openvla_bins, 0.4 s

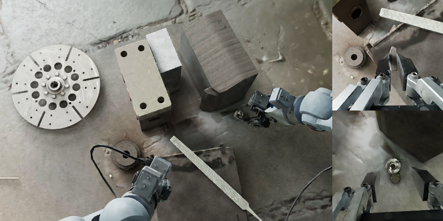R 242 7 1322, -46 3 89, 40 -88 24, 46. L -10 153 1093, 23 -21 95, 89 44 -12, 11. Camera 1331, 0 -26 -97

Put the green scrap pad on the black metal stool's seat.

128 128 128 128 128 128 117 162 143 133 128 132 144 0
